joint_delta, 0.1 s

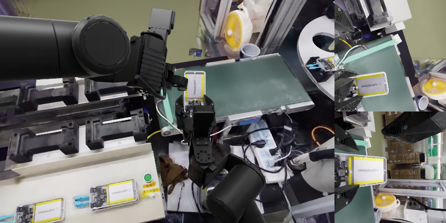R joints -13 -2 38 -121 -21 46 -43, 539 42 300, 96 15 -24, 15 -99 -1, 68. L joints 36 143 43 -114 166 17 49, 517 139 381, 52 -2 -85, -4 -100 0, 91. Camera 139 70 853, 52 8 -85, 15 -99 0

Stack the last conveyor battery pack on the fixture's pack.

R481498547528506457462481 L546518537494511426549500
